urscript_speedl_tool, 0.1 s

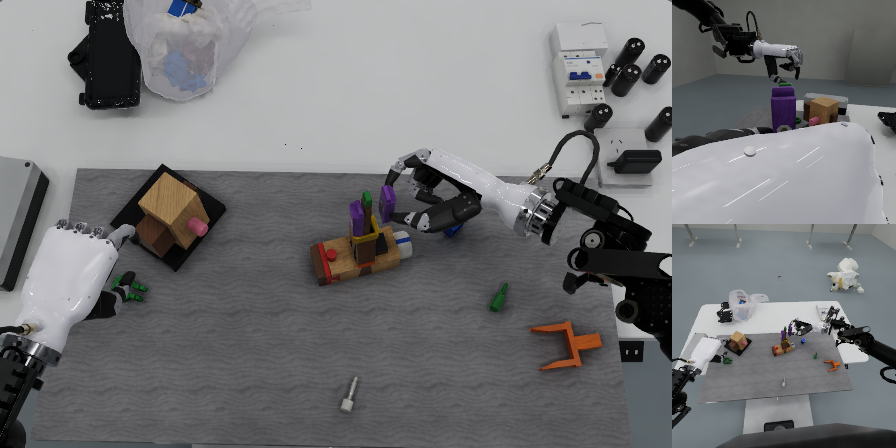R 64 753 316, -97 2 -25, -25 1 97, 21, tips -56 115 184, -63 163 203, -63 120 151, -83 124 141, -103 129 132. L -244 780 256, 50 77 39, 20 -54 82, 33, tips 36 111 188, 38 181 198, 43 127 147, 64 131 139, 85 135 132. Camera 977, 0 93 36, 100 0 0

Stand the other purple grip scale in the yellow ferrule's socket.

speedl(in_tool([-0.017, 0.001, 0.018, 0.00, 0.00, 0.00]), a=5) # right
rq_move(255) # right
set_thumb([0.000, 0.000, 0.000]) # right
set_index([0.000, 0.000, 0.000]) # right
set_middle([0.000, 0.000, 0.000]) # right
set_ring([0.000, 0.000, 0.000]) # right
set_little([0.000, 0.000, 0.000]) # right
speedl(in_tool([0.000, 0.000, 0.000, 0.00, 0.00, 0.00]), a=5) # left
rq_move(149) # left
set_thumb([0.000, 0.000, 0.000]) # left
set_index([0.000, 0.000, 0.000]) # left
set_middle([0.000, 0.000, 0.000]) # left
set_ring([0.000, 0.000, 0.000]) # left
set_little([0.000, 0.000, 0.000]) # left
